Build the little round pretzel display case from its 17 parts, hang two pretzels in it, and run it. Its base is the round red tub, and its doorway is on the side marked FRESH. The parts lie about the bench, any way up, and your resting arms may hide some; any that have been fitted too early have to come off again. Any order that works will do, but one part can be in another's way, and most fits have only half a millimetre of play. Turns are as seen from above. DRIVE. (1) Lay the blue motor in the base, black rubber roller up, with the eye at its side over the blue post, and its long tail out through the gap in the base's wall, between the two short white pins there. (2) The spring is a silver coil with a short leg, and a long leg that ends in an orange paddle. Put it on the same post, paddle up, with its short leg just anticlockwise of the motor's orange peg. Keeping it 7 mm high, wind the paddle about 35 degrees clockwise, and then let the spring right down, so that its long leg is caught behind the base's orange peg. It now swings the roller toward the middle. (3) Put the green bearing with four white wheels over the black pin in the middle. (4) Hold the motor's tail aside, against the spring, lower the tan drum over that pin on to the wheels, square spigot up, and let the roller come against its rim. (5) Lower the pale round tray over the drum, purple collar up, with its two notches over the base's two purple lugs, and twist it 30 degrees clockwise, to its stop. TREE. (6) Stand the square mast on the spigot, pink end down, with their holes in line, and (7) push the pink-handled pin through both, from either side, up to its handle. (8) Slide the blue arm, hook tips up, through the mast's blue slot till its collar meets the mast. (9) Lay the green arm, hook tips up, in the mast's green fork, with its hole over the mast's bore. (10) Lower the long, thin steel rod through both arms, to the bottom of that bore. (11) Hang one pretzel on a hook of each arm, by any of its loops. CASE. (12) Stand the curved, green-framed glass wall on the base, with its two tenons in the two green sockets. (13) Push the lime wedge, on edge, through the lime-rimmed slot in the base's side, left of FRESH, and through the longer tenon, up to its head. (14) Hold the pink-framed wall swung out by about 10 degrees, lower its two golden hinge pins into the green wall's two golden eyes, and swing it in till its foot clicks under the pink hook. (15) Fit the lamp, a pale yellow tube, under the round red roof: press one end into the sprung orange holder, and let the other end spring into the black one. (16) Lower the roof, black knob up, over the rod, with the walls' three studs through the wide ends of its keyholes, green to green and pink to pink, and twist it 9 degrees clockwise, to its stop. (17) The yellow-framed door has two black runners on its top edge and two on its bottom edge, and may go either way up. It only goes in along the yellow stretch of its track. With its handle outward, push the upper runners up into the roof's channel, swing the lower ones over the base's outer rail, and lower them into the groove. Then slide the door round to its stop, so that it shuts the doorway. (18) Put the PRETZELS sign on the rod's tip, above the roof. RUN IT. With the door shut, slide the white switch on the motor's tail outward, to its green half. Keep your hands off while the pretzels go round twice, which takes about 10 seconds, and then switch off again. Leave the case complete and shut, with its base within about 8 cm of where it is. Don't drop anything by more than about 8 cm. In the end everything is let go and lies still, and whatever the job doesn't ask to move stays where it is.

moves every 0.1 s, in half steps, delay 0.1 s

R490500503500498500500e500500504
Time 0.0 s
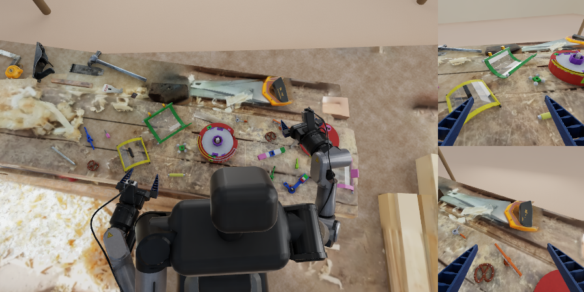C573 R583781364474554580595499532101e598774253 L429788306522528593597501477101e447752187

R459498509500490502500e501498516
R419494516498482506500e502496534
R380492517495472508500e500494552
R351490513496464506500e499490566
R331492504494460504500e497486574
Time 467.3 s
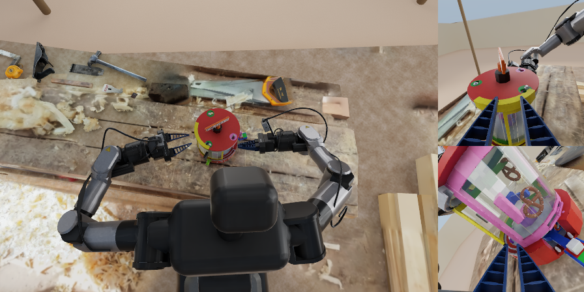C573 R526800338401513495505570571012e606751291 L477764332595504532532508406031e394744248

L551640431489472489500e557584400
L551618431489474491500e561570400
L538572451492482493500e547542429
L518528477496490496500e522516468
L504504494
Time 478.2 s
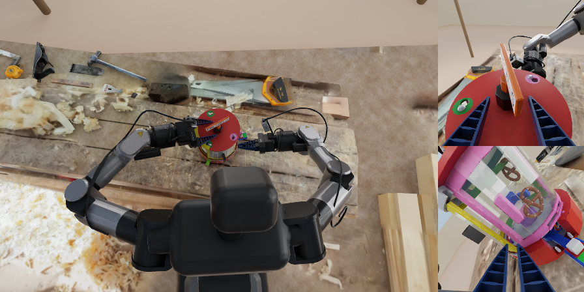C573 R526800338401513495505570571012e606751291 L500765345593524528528500404054e397736273

L506502502500498500500
L506502502
L508504501
L510502503
L510502503
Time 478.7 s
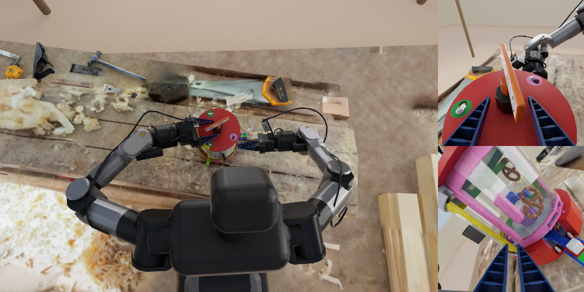C573 R526800338401513495505570571012e606751291 L501766346593524528529500404054e397736274

L508502503
L508504503
L508504503
L508504503
L504502502
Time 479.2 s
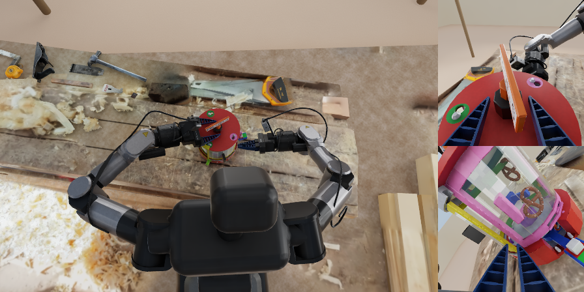C573 R526800338401513495505570571012e606751291 L503766346593524528529501404054e398737275

L502500502500500500472
L500500500500500500472
L500502500500500500484
L500502500498500500491
L500502500498500500491
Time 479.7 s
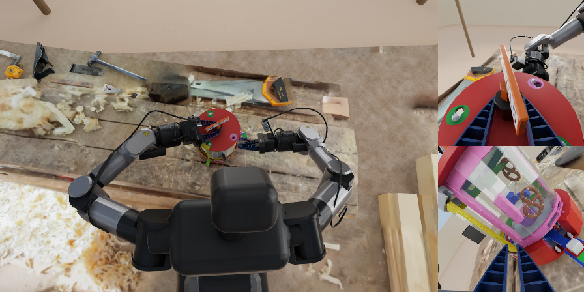C573 R526800338401513495505570571012e606751291 L504766346593524529529501404036e399737276

L500502500500500500491
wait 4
R507502509513498493500
R513504517527494484500
R515502521532492480514
R515502521531490482514
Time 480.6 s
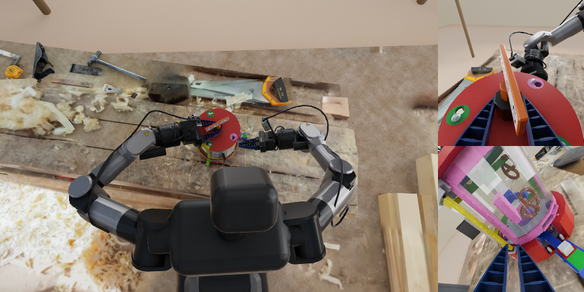C573 R527801340402521494508561579015e607748292 L504766346593524529529501404036e399737276

R515502521531490482508
R514502523531490482500
R515502521531486482500
R515504519529486482500
R515502521529486482500
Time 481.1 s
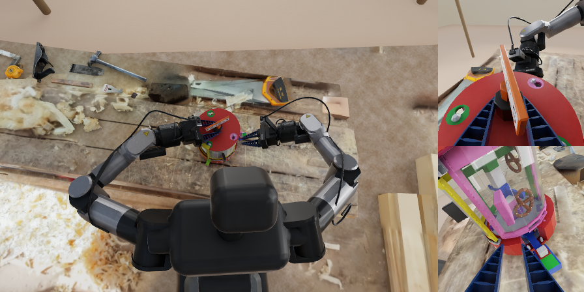C573 R531803345408538492507535593026e609742295 L504766346593524529529501404036e399737276

R515502521529484482500
R514502523529484482500
R514502523529484482500
R513502519525482484500
R511500515521484485500
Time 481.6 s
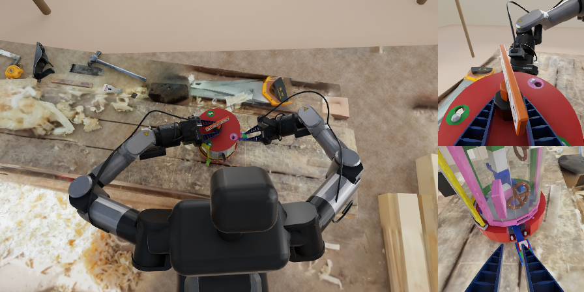C573 R534804350416554492497510599026e608737298 L504766346593524529529501404036e399737276

R509502515517488489500
R505500508510494495500
R506502506509494493500
R508504507511490491500
R507500511513488491500
